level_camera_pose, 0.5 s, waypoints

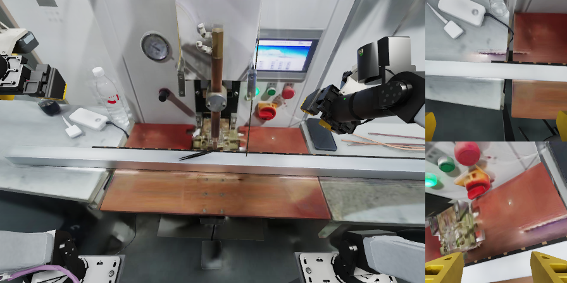R 266 345 401, -18 74 65, 82 48 -32, 50. L -365 246 348, -2 89 46, 100 1 2, 93. Camera 561, 0 75 67, 100 0 0
R566586350482574565582548468050 L409562337498589546600501502093

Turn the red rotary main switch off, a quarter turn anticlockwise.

R553601367491540591531588464050
